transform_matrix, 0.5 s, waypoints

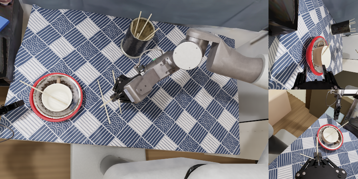R 274 82 238, -29 61 -74, 82 56 14, 3. L 282 388 95, 48 -70 -53, 5 -58 81, 43. Camera 152 181 840, 23 -26 -94, -6 -97 25
right matrix: -0.495 0.819 -0.290 0.274 0.563 0.556 0.612 0.082 0.662 0.140 -0.736 0.238; gripper: 0.003
left matrix: 0.877 0.051 0.478 0.282 0.415 -0.583 -0.699 0.388 0.243 0.811 -0.532 0.095; gripper: 0.043

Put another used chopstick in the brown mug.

right matrix: -0.094 0.994 0.062 0.313 0.570 0.002 0.822 0.226 0.817 0.112 -0.566 0.219; gripper: 0.000
left matrix: 0.877 0.051 0.479 0.282 0.415 -0.583 -0.699 0.388 0.244 0.811 -0.532 0.095
